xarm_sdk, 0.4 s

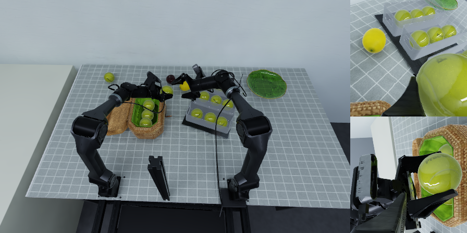R 404 -16 246, 16 84 -52, -11 -50 -86, 92. L 419 47 198, 38 -77 -52, -77 -57 28, 61. Camera -166 -21 934, 52 2 -86, 3 -100 -1
right.set_servo_cartesian([404.3, -16.3, 245.7, -121.0, 0.8, -11.3])
right.set_gripper_position(779)
left.set_servo_cartesian([419.5, 46.8, 197.8, 152.0, -54.1, -30.1])
left.set_gripper_position(523)

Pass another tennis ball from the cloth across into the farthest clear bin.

right.set_servo_cartesian([416.8, 17.3, 219.9, -121.1, 0.9, -11.2])
right.set_gripper_position(788)
left.set_servo_cartesian([419.4, 46.7, 197.8, 152.0, -54.1, -30.1])
left.set_gripper_position(256)
